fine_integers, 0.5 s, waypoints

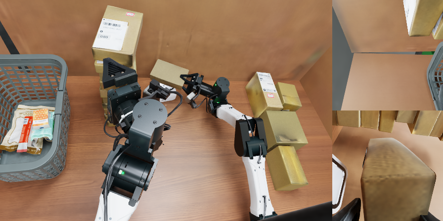R 624 -30 154, 41 91 9, -15 -3 99, 48. L 321 243 512, 90 43 0, -1 1 -100, 102. Camera -17 198 921, 52 -16 -84, -9 -99 13
62392,-3019,15388,2816,18659,19928,4767,32074,24308,51224,-13849,8814,-8646,10234

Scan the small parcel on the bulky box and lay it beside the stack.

54766,-2351,18401,7879,22835,24668,376,32057,24379,51271,-13874,8763,-8662,10316
